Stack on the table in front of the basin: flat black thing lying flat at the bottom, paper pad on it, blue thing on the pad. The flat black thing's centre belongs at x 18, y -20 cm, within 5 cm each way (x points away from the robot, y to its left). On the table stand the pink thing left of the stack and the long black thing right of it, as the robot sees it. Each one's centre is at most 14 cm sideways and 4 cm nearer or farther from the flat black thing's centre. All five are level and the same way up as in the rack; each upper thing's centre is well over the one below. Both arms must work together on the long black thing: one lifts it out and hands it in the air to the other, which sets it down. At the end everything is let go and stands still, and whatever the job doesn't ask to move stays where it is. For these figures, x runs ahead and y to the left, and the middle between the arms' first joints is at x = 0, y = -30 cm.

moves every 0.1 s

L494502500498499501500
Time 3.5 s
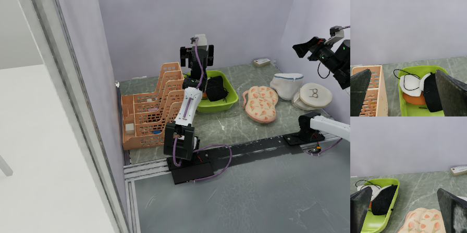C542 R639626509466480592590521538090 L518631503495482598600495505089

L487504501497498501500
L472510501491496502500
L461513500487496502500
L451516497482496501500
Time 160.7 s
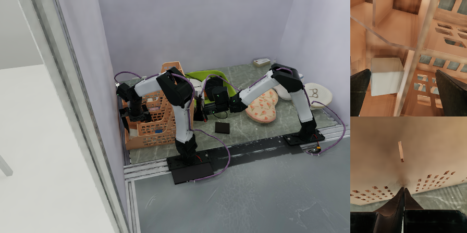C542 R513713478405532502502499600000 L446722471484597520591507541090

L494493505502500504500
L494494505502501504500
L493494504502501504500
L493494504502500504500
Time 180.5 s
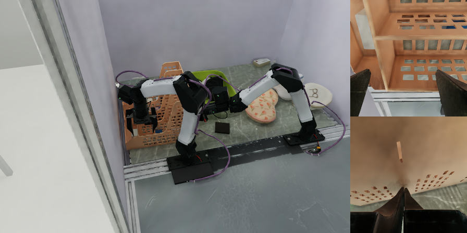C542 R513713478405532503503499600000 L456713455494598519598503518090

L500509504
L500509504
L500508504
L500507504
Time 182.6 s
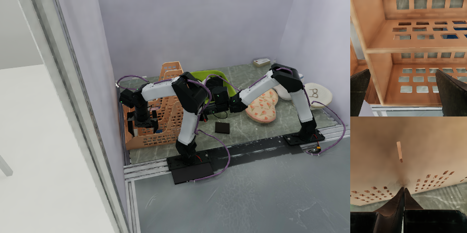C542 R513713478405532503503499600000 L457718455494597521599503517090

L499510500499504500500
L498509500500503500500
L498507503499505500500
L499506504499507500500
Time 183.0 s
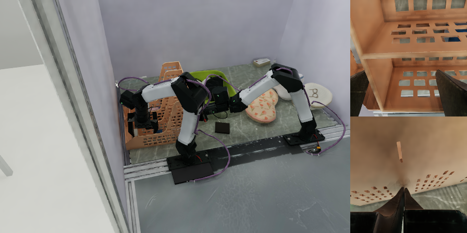C542 R513713478405532503503499600000 L457719456493597522599503514090

L499505505498509499500
L498504506498511499500
L498503507497512499500
L496500508498513500500
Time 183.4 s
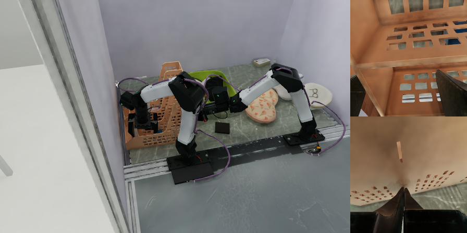C542 R513713478405532503503499600000 L457721456496598520600502507090

L493498508498512500500
L490496507498512501500
L489497507497512500500
L490497506497512500500
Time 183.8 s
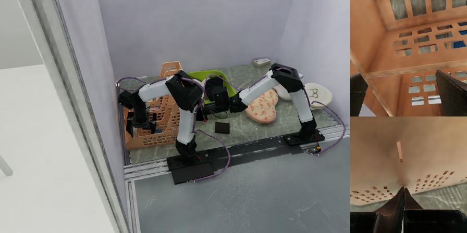C542 R513713478405532503503499600000 L454721458497598520600504498090

L490497506497512500500
L491498504496512500500
L492498504496511499500
L493498503496509499500
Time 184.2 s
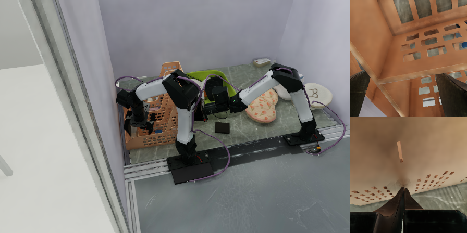C542 R513713478405532503503499600000 L451721459498598519599504489090

L496498502497507499500
L499498501497505499500
L500497500497504499500
L500498500497503499500
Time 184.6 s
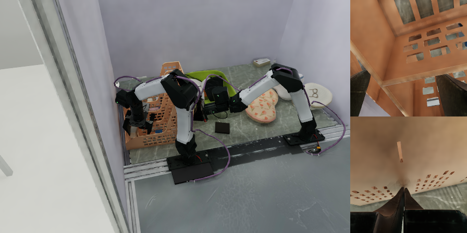C542 R513713478405532503502499600000 L451721459499598519599503486090

L500498500497503499500
L500498500498502500500
hold
hold
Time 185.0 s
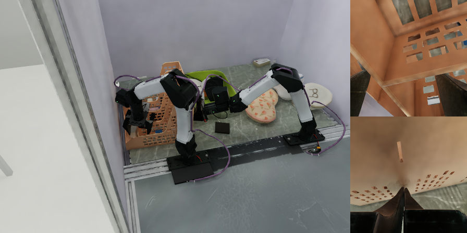C542 R513713478405532503502499600000 L451721459500599517599503484090

hold
hold
hold
hold
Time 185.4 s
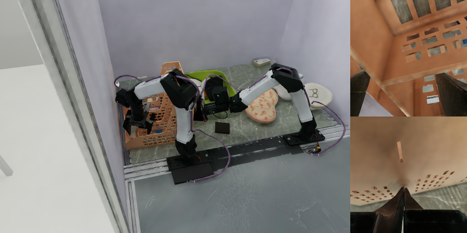C542 R513713478405532503502499600000 L451721459500599516599502484090

hold
L499497500
L499495500501498500500
L499489499501495500500
L499484499502493500500
L501476500503488500500
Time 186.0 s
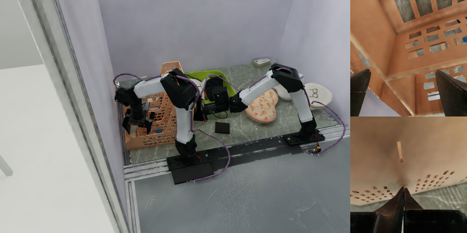C542 R513713478405532503502499600000 L450719459500599517599503485090

L502470501504484500500
L503463506505480499500
L503461511506477498500
L503469517505476498500
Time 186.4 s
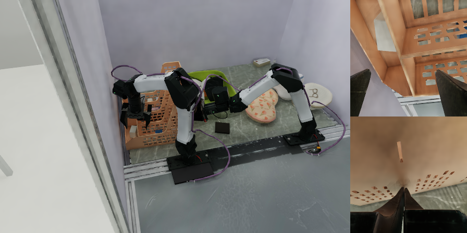C542 R513713478405532503502499600000 L448709462495598520600505500090

L505479519504478497500
L507488517503483497500
L505495515502485497500
L502500513501487498500
